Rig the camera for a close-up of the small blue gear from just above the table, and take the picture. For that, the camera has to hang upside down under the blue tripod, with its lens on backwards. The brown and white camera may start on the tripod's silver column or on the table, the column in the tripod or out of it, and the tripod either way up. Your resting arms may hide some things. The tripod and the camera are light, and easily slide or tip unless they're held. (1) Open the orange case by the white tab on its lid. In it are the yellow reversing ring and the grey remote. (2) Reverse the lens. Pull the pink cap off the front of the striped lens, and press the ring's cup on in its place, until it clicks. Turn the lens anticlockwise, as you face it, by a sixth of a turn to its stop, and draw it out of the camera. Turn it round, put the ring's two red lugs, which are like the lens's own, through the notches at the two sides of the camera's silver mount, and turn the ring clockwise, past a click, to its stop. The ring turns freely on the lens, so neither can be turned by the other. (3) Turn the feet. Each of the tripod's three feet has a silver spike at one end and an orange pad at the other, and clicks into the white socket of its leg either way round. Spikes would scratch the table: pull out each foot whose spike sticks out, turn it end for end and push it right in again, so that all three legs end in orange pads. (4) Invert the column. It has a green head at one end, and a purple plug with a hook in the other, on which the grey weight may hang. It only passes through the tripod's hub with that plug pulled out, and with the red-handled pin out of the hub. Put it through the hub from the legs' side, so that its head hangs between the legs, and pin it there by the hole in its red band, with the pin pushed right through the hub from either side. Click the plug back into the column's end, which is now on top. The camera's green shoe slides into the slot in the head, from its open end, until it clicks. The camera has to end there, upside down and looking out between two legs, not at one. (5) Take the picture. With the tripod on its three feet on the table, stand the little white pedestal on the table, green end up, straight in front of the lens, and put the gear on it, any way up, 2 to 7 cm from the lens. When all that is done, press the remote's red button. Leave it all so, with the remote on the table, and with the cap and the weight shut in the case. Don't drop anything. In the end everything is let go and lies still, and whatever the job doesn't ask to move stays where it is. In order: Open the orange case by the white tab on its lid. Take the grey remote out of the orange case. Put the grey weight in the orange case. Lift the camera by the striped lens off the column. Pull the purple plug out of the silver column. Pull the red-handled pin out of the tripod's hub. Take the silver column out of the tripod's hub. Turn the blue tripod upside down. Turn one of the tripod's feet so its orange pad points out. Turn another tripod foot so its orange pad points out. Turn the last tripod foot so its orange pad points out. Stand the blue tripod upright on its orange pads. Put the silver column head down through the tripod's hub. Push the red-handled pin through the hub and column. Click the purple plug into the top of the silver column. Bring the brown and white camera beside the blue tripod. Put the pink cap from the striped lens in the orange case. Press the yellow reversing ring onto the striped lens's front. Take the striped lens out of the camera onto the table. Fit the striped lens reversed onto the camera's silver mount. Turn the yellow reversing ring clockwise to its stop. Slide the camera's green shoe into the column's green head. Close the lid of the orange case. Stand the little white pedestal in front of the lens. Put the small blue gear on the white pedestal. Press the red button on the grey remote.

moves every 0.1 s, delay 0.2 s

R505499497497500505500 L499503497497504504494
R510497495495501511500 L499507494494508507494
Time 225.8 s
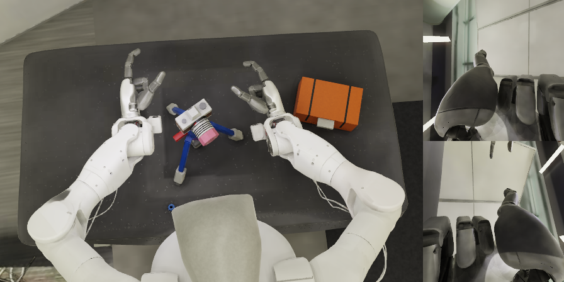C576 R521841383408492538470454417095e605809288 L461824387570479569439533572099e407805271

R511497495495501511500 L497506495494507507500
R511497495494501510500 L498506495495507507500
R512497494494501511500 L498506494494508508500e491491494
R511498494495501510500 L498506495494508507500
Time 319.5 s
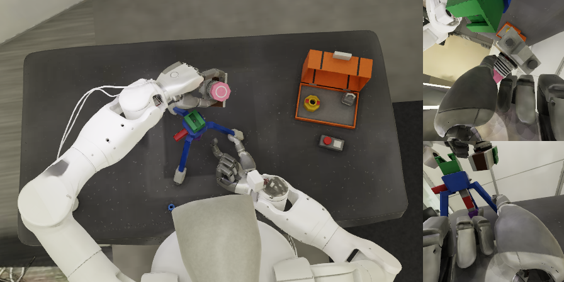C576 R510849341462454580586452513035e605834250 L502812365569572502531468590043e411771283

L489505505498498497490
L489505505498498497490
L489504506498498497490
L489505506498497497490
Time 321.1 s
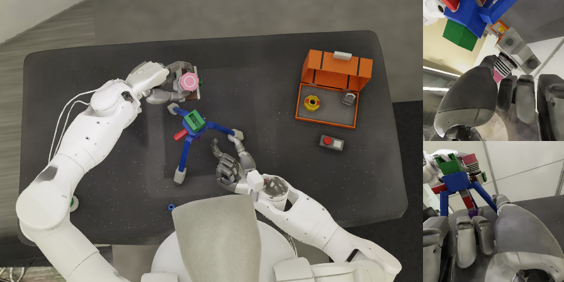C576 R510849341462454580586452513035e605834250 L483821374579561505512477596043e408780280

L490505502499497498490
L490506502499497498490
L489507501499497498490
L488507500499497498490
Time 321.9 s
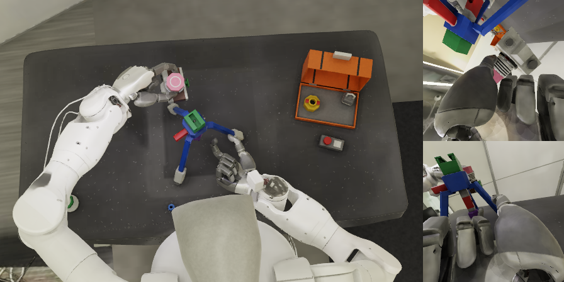C576 R510849341462454580586452513035e605834250 L473827374581558510503480598043e405784277

L489507500499497499490
L489506500499497499490e496508493
L488507499499496499490e495509493
L488509498499496499490
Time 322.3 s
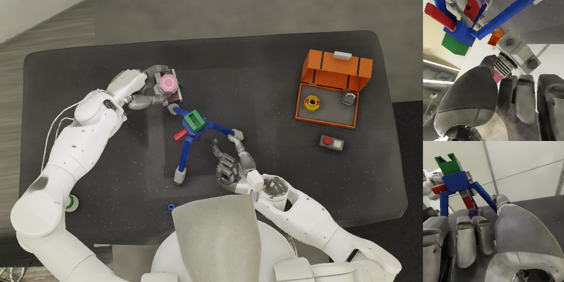C576 R510849341462454580586452513035e605834250 L468830375581557513497482598043e403786275

L488507499499497499490
L488507499499497499490
L488507499499496499490
L488508499499496499490
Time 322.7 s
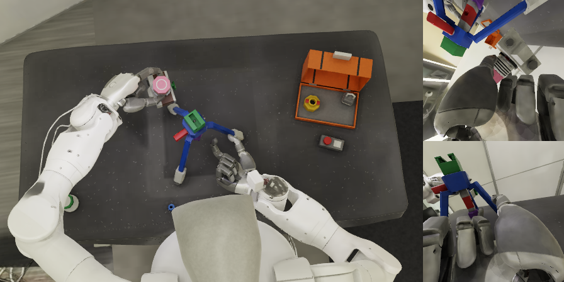C576 R510849341462454580586452513035e605834250 L463834374581557516492484598043e402788272

L489507499499497499490
L489507499499497499490
L489507499500497499490
L488508499500496499490
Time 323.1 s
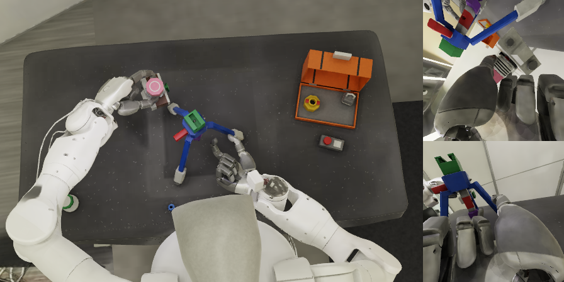C576 R510849341462454580586452513035e605834250 L458837374581556519487486598043e400789270

L488507499499496498490
L488507499499496499490
L488507499499497499490
L488508499499497499490e498508494
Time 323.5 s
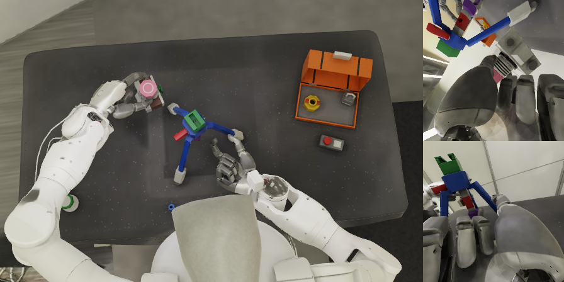C576 R510849341462454580586452513035e605834250 L453840373580555523481488597043e399790269

L489507499499497499490e498509493
L489508498499496499490
L488508498499496499490
L488508499499497499490
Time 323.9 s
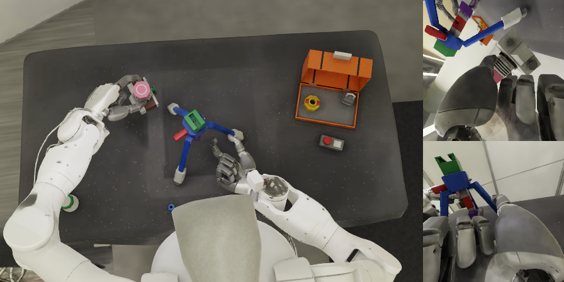C576 R510849341462454580586452513035e605834250 L448844373580555526476490596043e399792267

L488507500499497499490
L489507499500496499490
L488507499500496499490
L488507499499497499490
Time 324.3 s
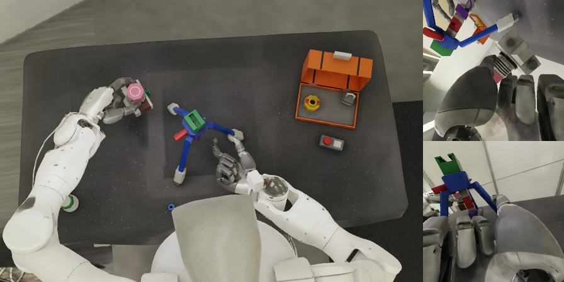C576 R510849341462454580586452513035e605834250 L443847373579554529471491595043e398794265

L489506499499497499490
L489507499499497499490
L488507499499496499490
L489507499500496499490
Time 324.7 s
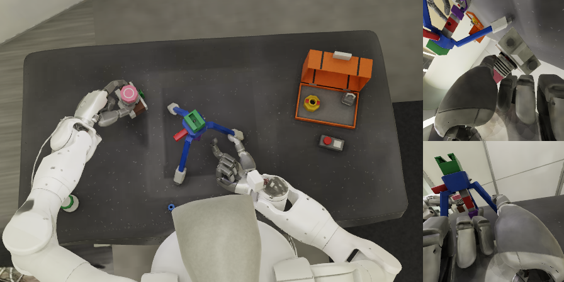C576 R510849341462454580586452513035e605834250 L438850372578554532466494594043e398795264

L488508499500497499490
L488507499499497499490
L489507499499497499490
L489507499499496499490
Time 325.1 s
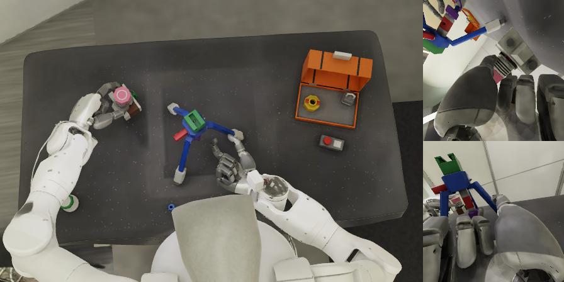C576 R510849341462454580586452513035e605834250 L433853372577553535461495592043e397796263

L490507499499497499490
L493504499
L495503499500498499490e500507496
L493504499e500507495
